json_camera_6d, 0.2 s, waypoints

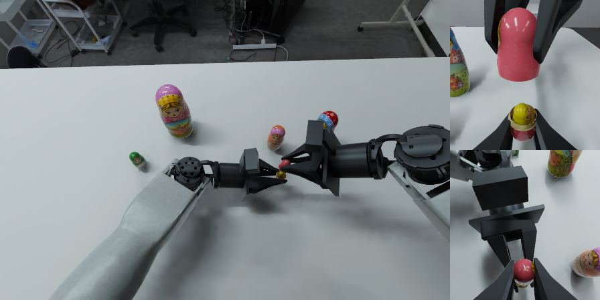R 125 29 449, -74 9 67, 25 -88 41, 17. L 129 63 517, 99 5 10, 0 90 -44, 18. Camera 559, -3 -44 -90
{"right": {"position": [0.125, 0.029, 0.449], "rotation": [-0.623, -0.470, -0.625, 0.254, -0.878, 0.407], "gripper": 0.017}, "left": {"position": [0.129, 0.063, 0.517], "rotation": [0.108, -0.434, -0.894, 0.000, 0.900, -0.436], "gripper": 0.018}}

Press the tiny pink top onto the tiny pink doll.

{"right": {"position": [0.127, 0.036, 0.462], "rotation": [-0.625, -0.476, -0.619, 0.253, -0.874, 0.416], "gripper": 0.009}, "left": {"position": [0.129, 0.063, 0.517], "rotation": [0.108, -0.434, -0.895, 0.002, 0.900, -0.436], "gripper": 0.010}}
